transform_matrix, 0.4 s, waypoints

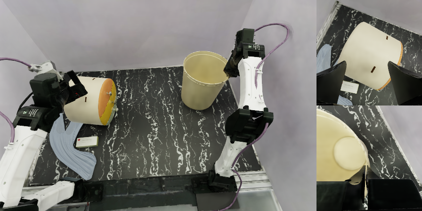R 447 -420 254, 51 -28 -82, -55 -83 -6, 4. L 357 285 307, 87 18 -45, 29 -94 19, 91. Camera -85 -47 869, 52 -3 -85, -6 -100 -1
right matrix: 0.661 -0.553 0.507 0.447 -0.481 -0.831 -0.279 -0.420 0.576 -0.060 -0.815 0.254; gripper: 0.004
left matrix: 0.388 0.291 0.875 0.357 0.300 -0.937 0.178 0.285 0.872 0.193 -0.450 0.307; gripper: 0.091

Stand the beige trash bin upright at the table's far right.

right matrix: 0.609 -0.565 0.556 0.464 -0.480 -0.821 -0.308 -0.433 0.631 -0.080 -0.772 0.257; gripper: 0.000
left matrix: 0.387 0.291 0.875 0.357 0.300 -0.937 0.178 0.285 0.872 0.194 -0.450 0.307
